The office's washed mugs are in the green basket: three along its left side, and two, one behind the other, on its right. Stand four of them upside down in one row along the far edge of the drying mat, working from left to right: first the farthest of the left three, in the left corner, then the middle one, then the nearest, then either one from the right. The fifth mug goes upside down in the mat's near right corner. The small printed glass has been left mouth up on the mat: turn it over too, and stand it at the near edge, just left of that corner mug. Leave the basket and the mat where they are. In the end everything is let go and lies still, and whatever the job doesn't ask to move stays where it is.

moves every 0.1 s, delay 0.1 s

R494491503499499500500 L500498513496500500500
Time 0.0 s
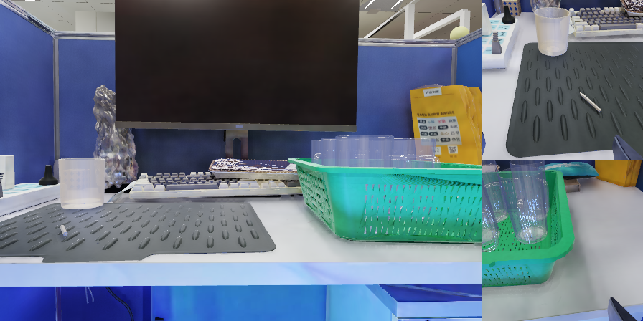C502 R580502322509525596599506489088 L426506322504525597600496497088

R489481507498497499500 L499496525493500500500
R487468510500498498500 L499485535495500501500
R486462511501498498500 L500480540496500501500
R488467510500499499500 L500484536496500501500
R489469510500499499500 L499487535495500501500
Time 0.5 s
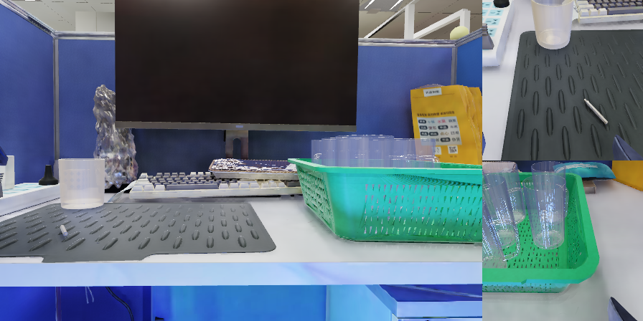C502 R573493325504530595600503495088 L426505334504541591600497498088

R487470510499498499500 L499489536493500501500
R487469509499498499500 L499490535492500501500
R487470509498498499500 L499492534491499501500
R487471509498498499500 L499495535490499501500
R487472509498498500500 L498496533490499501500
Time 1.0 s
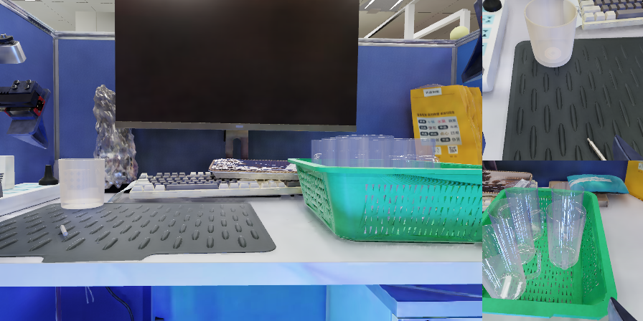C502 R565481330499533594600500501088 L426501352503553585600497499088

R489475508499499500500 L498497532490500501500
R491478507499499500500 L498498534489500501500
R493480506499499499500 L498498532489500501500
R497487503 L499499530490500501500
R500493501 L499500527490499501500
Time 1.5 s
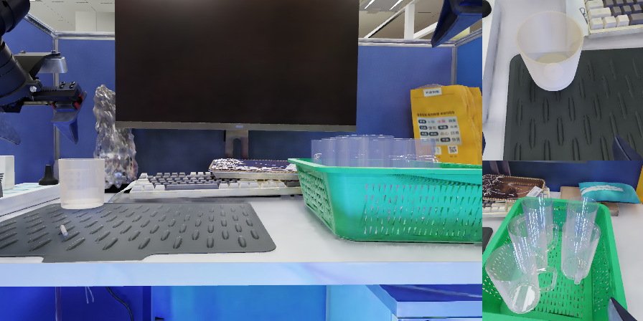C502 R560472333496537593600499505088 L425500369502566575600498499088

R501496500 L498500522491499501500
R501495500 L498500517493499501500
R502494500 L498500510496500501500
R502495501 L498500508496500501500
R501496501 L499499509497500501500
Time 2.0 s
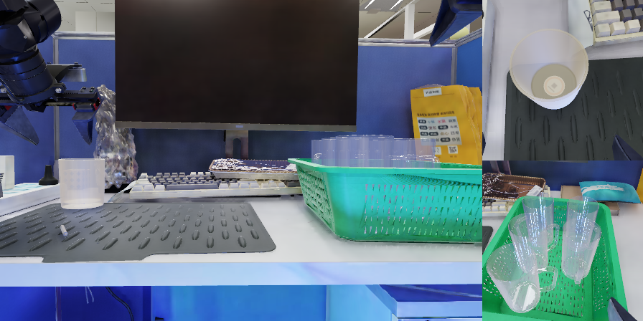C502 R560471333496537593600499505088 L425500379501574567600499500088

R500497500 L499499508497500501500
R500497500 L498499507497499501500
L498498507
L498498506498500500500
L499498506497500500500
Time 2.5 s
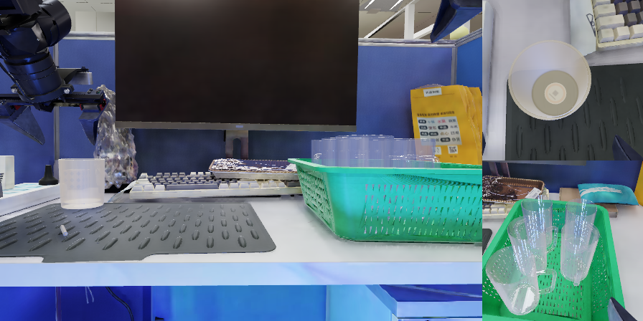C502 R560470334496536593600499504088 L425500383500577564600500500088

L500499505
hold
hold
L499498500
L499497500
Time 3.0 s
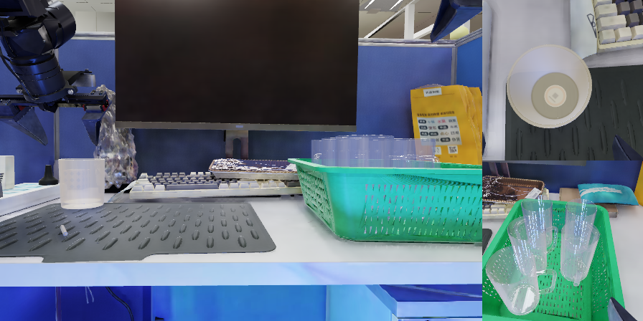C502 R560470334496536593600499504088 L425500384500578562600500500088

L500498500
hold
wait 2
L499504508
L498510516
L498518520
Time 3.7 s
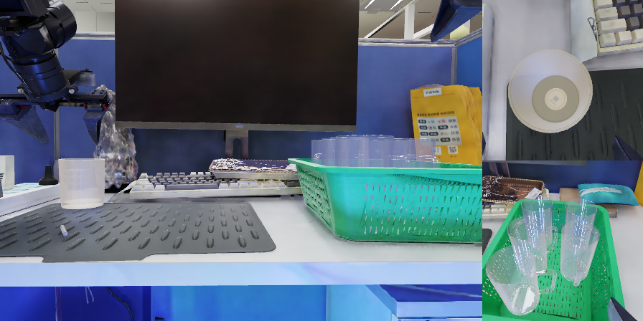C502 R560470334496536593600499504088 L424501386500578562600500500088

L499520521
L500519520
L500517519
L501513515
L501509512
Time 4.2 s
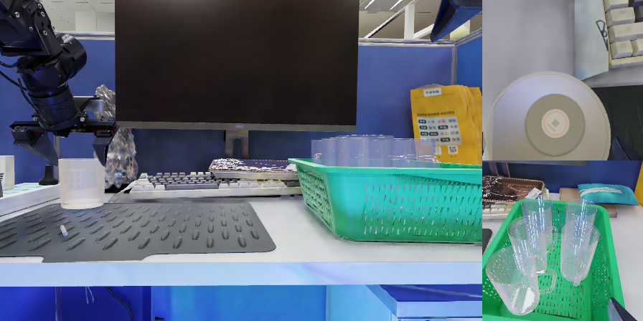C502 R560470334496536593600499504088 L424511394500579561600500501088

L500504507
L500501504
L501499502501501500471
L501499502501501500471
L500500501501500501482
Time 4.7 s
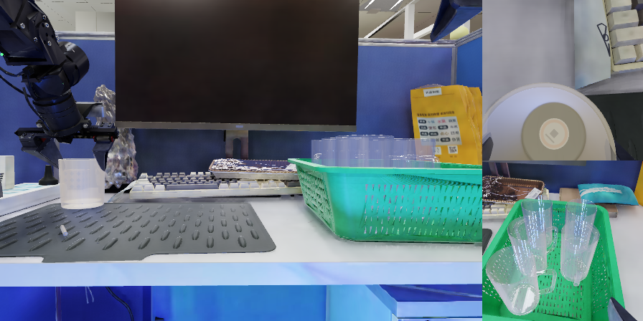C502 R560470334496536593600499504088 L424512396500579562600500501078

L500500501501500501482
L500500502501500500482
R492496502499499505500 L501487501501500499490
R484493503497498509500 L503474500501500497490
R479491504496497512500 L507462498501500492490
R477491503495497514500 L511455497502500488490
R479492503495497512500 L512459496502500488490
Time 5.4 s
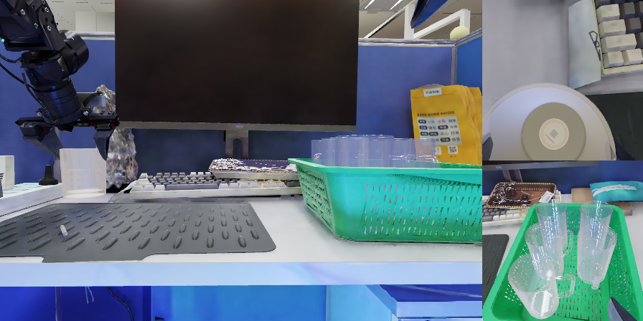C502 R554467335490538592599510507088 L426505396504579561600495500078

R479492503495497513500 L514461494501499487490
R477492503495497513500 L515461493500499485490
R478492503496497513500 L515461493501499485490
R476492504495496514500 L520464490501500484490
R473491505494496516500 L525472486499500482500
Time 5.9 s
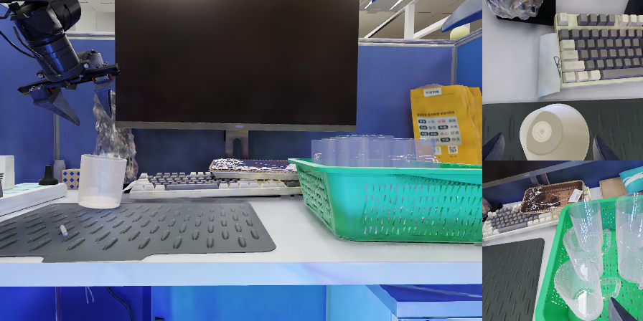C502 R544462337477541588595531510088 L431487395519575564597475501061

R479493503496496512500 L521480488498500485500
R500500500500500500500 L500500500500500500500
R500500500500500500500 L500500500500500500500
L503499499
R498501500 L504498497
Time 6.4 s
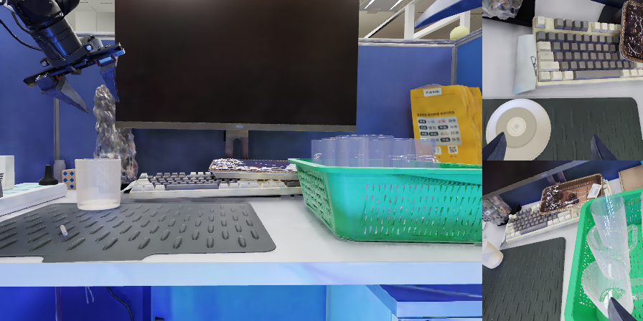C502 R538460338470541586590541511088 L435482394526572564594465501060

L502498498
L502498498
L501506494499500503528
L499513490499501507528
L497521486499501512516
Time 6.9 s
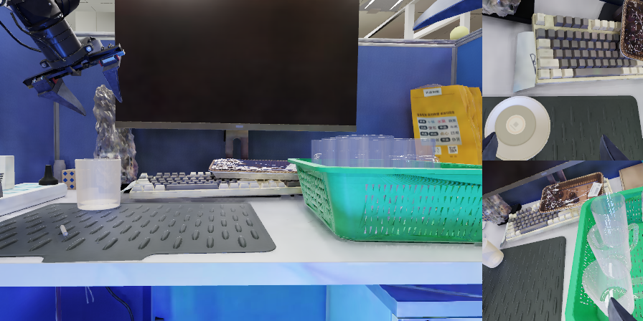C502 R538460339470541586590542511088 L435484393526573564594466501078

L495521487500501515500
L496514491501501511500
L497511494501501510500
L497511495501501510500
L498512495500501510500
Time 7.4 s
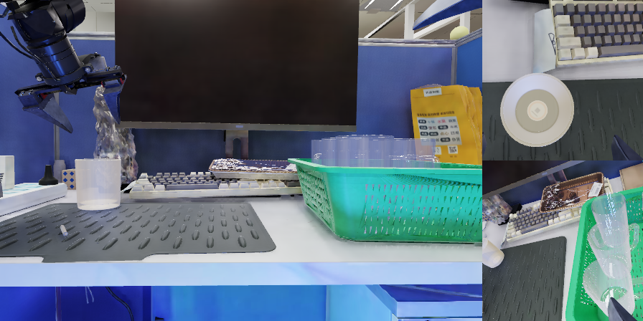C502 R538460338470541586590542512088 L434493388514577562598483499087

L498510496500501508500
L497505497500501505500
L498503498500500504500
L499504498500500505500
L499506497500500506500
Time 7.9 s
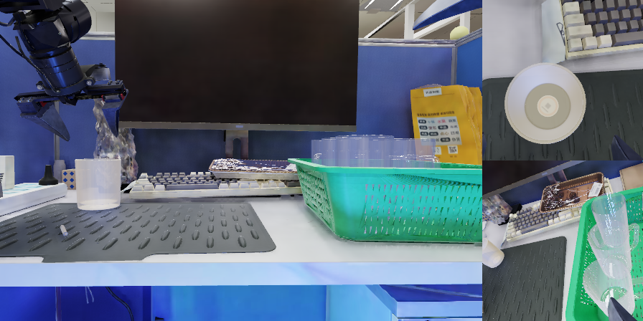C502 R538460338470541586590542512088 L433498386508578562600492498087

L499507497500501505500
L498506498500501505500
L498502499501500504500
hold
hold
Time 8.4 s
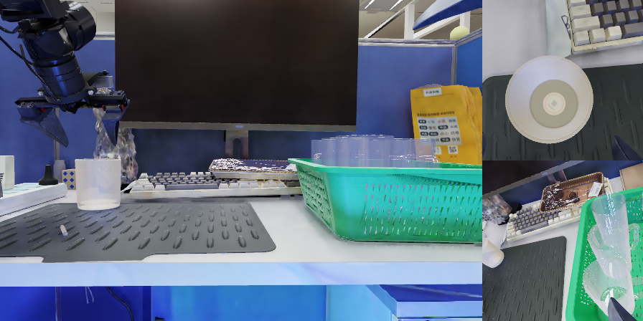C502 R538460338470541586590542512088 L433501386503579562600498497087

L500498498
L500499498
hold
hold
hold
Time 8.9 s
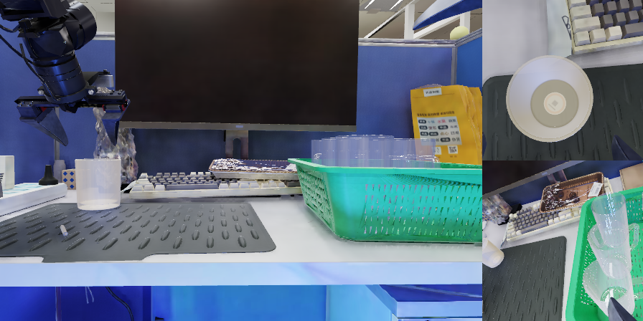C502 R538460338470541586590542512088 L433500385502578562600499497087

hold
L500509507
L499518515499501500500
L499527522
L500529523500502501500
L500521519
L500513514
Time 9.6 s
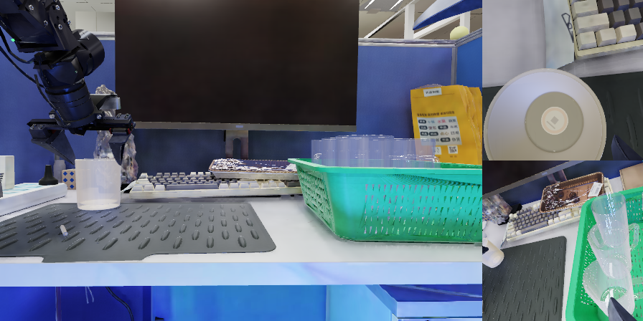C502 R538460338470541586590542512088 L433510392502579561600501496087

L500505509
L500502505
L501501502500500499472
L501501502500500499472
L500502501500500499482
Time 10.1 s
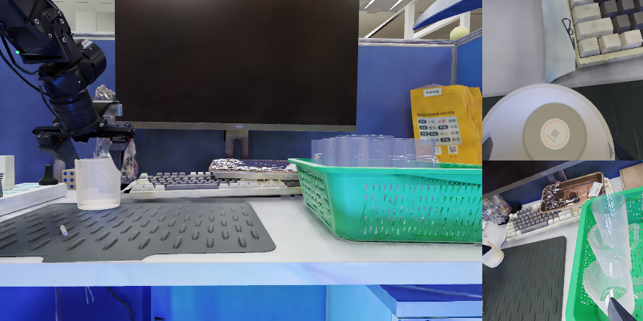C502 R538460338470541586590542512088 L433512395502578562600501495078

L500502501500500499482
L500501501500500499482
R494497501499499504500 L502488500500500498490
R487493502497498508500 L504475500500500496490
R482490503496497512500 L507464498500500492490
R480489503496496513500 L509456496501499489490
R483491502496497511500 L509459495501499489490
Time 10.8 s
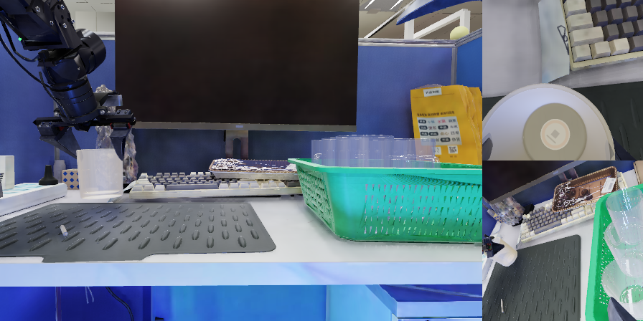C502 R533457339463541584585551512088 L434506395507580560600495496078

R482490503497497512500 L510459494502499487490
R481490504496497514500 L512459493501499485490
R482491504497497513500 L513461493501500485490
R480493506497496514500 L517461492502499483490
R477495510496496516500 L521461489502499481490
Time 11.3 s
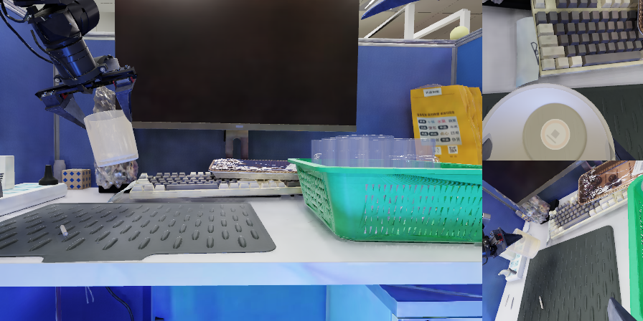C502 R525453341452538579573568512088 L439490393522577560597475498078

R483496508497497512500 L516470491501500486490
R483498510497497513500 L524477489502500485490
R478499513497496516500 L531484485502500482490
R475504516496495518500 L540486483502500478490
R477507516495496519500 L541484484503500477490
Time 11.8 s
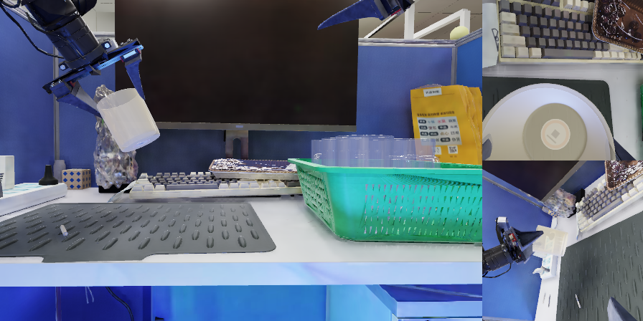C502 R515454346440531573555583510088 L449484387538570560588452501078

R486504511497497513500 L527485491504500484490
R489509511498497513500 L526485491504500484490
R489516515497496515500 L531485487504499481490
R492515512497497511500 L525485490503500485490
R493515512497497513500 L528483490504501484490
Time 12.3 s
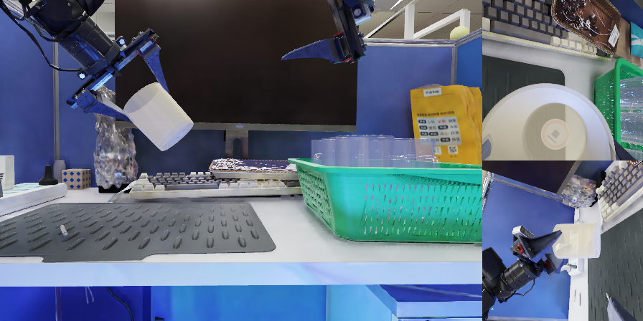C502 R508461352430522568535594505088 L463483381552559562573432503078

R492519516498496516500 L530485488504500481490
R495519512497497512500 L522486491503500485490
R495516511498497512500 L521483493504501483490
R494515513499496514500 L518483494504500482490
R495518511498497511500 L514484496504500485490
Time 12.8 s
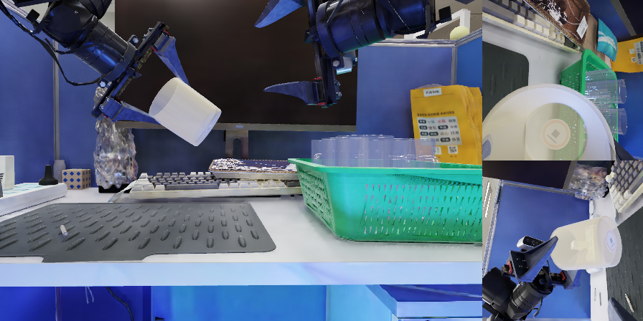C502 R505470359424511564516599501088 L473483376563546563556417504078

R496512508499497510500 L514483495504501484490
R496508508500498510500 L512483494504501482490
R498510506499498508500 L510483495504501484490
R500504502500499504500 L512482495504501483490
L513482495504500481490
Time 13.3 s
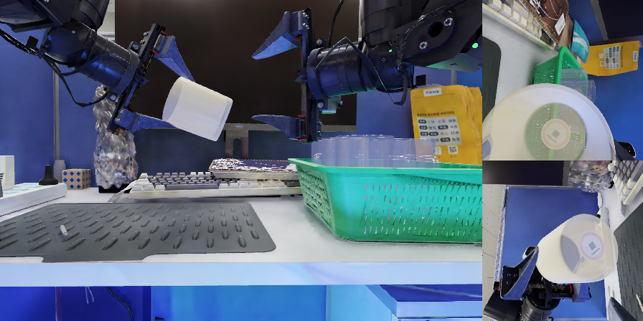C502 R503477363421503561502600497088 L477482375569532565537407506078

L510483496504501485490
L508483497504501486490
L508486497504500486490
L510488495504501486490
L507488496504501490490
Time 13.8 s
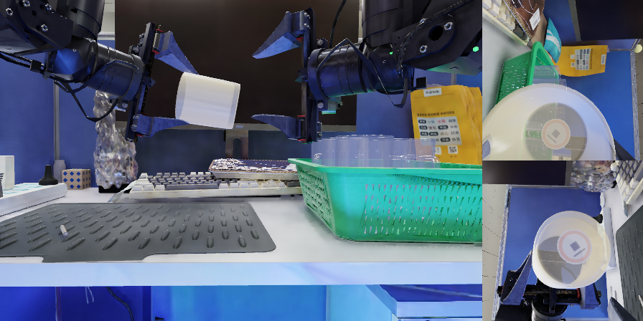C502 R503477363421502561501600498088 L481481373573516566516401505078

L505486497504500489490
L506487497503500487490
L505488497503500491490
L502488499503500495490
L500488500504499497490
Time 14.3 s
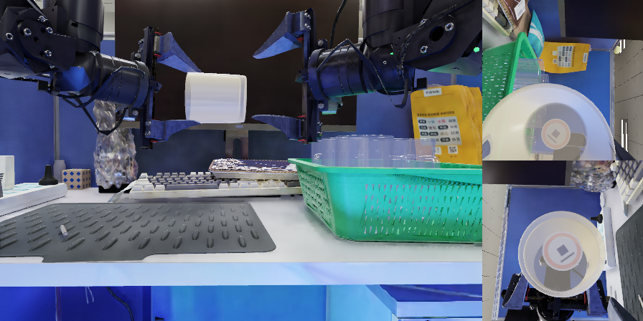C502 R503477363421502561501600498088 L484480372575506566503400506078

L500489500504499498490
L500490500503500498490
L500491499503500499490
L500492499
L500493500
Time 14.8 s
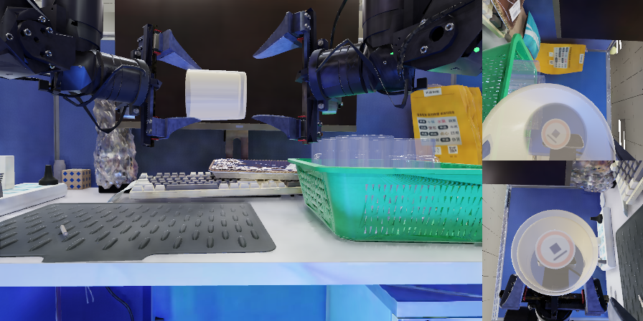C502 R503477363421502561501600498088 L484479372574504567501400504078

L500495500
L500496500
L500497500
L500498500
hold
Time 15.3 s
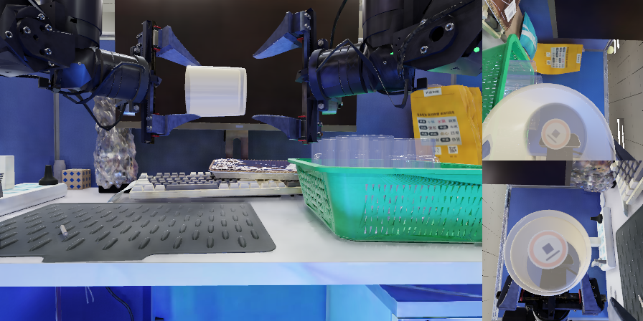C502 R503477363421502561501600498088 L483478372574503567501400503078

hold
R499499507
R498498513
R491500518
R483503519
R480504518
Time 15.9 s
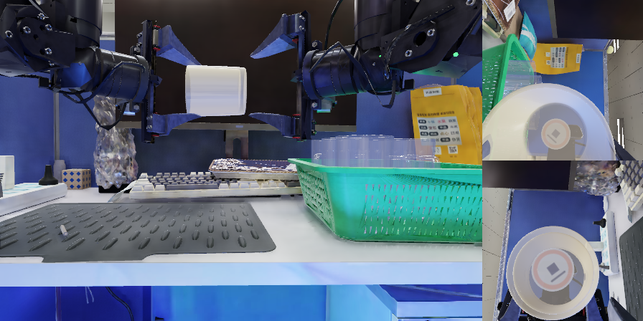C502 R502476368421501561501600499088 L484477372574502567501400503078

R480503516
R485502513
R489502511
R494502507499501500467
R497503503499501500467
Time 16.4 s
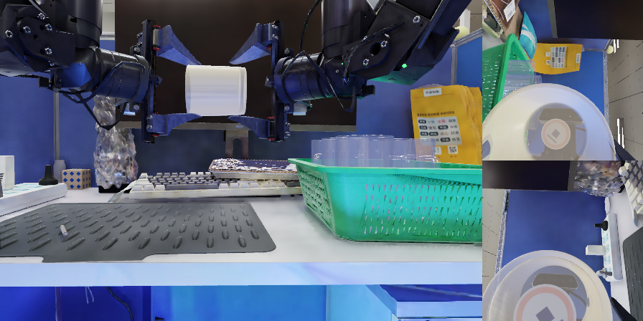C502 R494476374420502560501600498081 L484477372575502567501400503078

R499501502499501500480
R499501501500501500481
R499501501499501500481
R499501502 L501501500500500500514
R499501501 L501501500500500500511
L501501499500500500508
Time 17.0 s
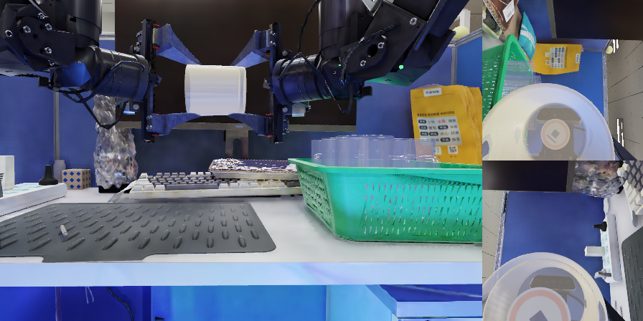C502 R494477374421502561501600498075 L483477372574502567501400502083

L501502499
R500498501 L501502499
L501502499
L501502499
L491502496
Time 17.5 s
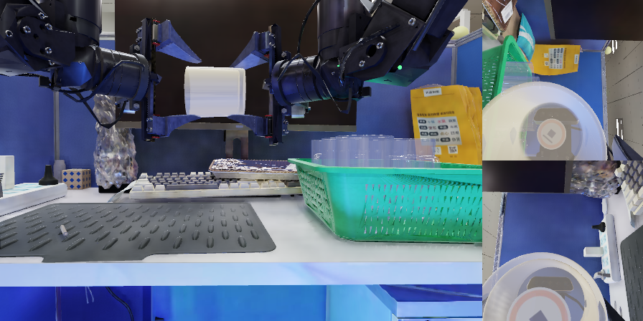C502 R494477375421503561501600497075 L483477372574501567500400502088

L481502494
R498501497502499496490 L470500491
R496503494503498492490 L462499491
R497505494503499492490 L469498494
R496506493503498490490 L471496493
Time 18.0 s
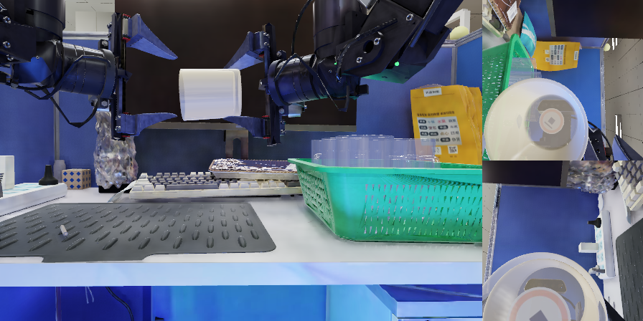C502 R492479373420507559507600498075 L473476368575501566500400501088

R494502490505497489490 L470500488
R492500488505496489490 L468501489497500500500
R491500488506496488490 L468502489496500500500
R491500488507496487490 L466503487496500500500
R492500488506496488490 L471502488496500500500
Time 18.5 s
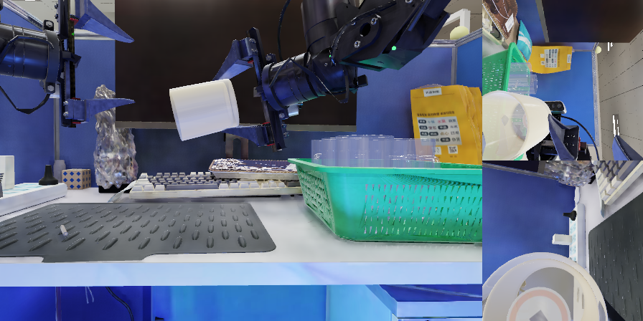C502 R489484369420520557525597502075 L458472363575499566499400499088

R491502487506496487490 L472502490496500500500
R489503485507495484490 L473503489496500500500
R487504483508495482490 L482505493496500500500
R488505483508494481490 L493506498496500500500
R489506484507494481490 L498507500497499500500
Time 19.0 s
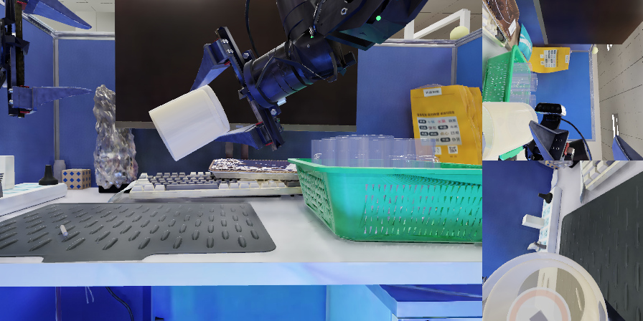C502 R484489362423536553549586512075 L447469358575499566500400499088

R489506484507495481490 L498506501
R489506484507495482490 L497506502
R489506484507494482490 L497506502
R489506485507495482490 L498505502
R489508484507495481490 L499504501
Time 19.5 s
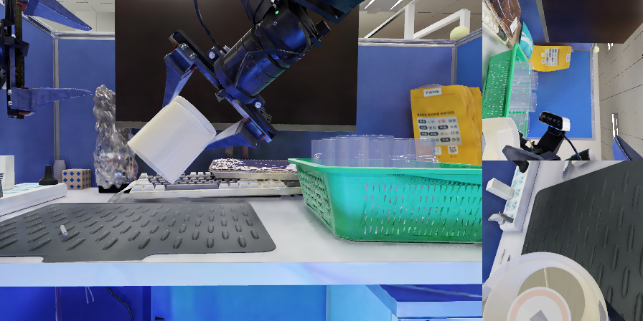C502 R479493354433554551571566524075 L447470358575500566500400500088

R489511484506495481490 L499503501
R490511485505495480490 L499502501
R492511488506495480490
R494512490506495481490
R498515494505495481490
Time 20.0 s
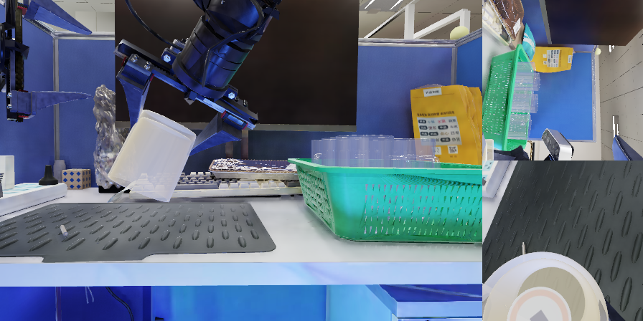C502 R473499347447568551585539536075 L447471358575501566500400502088

R501514497505496482490
R502509499504498487490
R502507500504498489490
R501506501503498490490
R502507500503498490490
